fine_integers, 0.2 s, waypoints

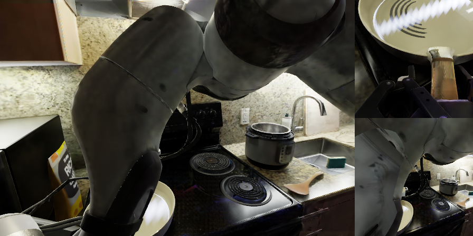R 375 475 104, 60 -53 -60, -67 -75 0, 58. Camera -4 434 534, 86 -44 -26, -46 -89 -3
37540,47521,10357,23856,-9122,11977,5816

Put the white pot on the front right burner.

37267,47173,10312,23838,-9181,11910,5783
